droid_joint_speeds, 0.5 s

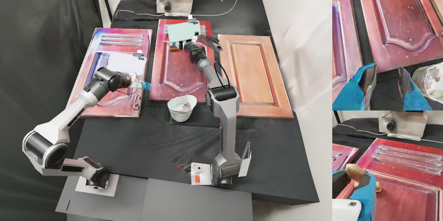R joints 18 125 -104 2 8 135, 690 -99 161, 89 18 -42, 20 -98 0, 25. L joints -27 82 -72 5 47 118, 375 53 169, 54 -34 -77, -31 -93 19, 29. Camera -160 -35 883, 48 0 -88, -1 -100 -1

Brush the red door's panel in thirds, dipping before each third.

[0.01, -0.12, 0.15, 0.02, 0.01, -0.03, 1.00, 0.00, 0.00, 0.00, 0.00, 0.00, 0.00, 0.78]
